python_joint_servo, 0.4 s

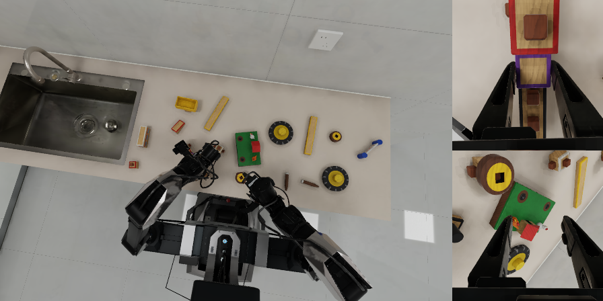R joints 45 106 -53 -2 -1 -94, 287 -58 152, 46 45 -77, 50 58 64, 47. L joints -35 126 -75 32 30 -77, 351 192 73, 35 34 -87, 70 -71 0, 31. Camera 239 20 950, 18 3 -98, 13 -99 -1
right.servo_j([0.783, 1.857, -0.923, -0.026, -0.010, -1.638])
right.gripper.move(0.047)
left.servo_j([-0.603, 2.196, -1.312, 0.562, 0.519, -1.344])
left.gripper.move(0.031)

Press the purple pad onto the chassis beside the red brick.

right.gripper.move(0.048)
left.servo_j([-0.605, 2.207, -1.299, 0.544, 0.518, -1.347])
left.gripper.move(0.000)
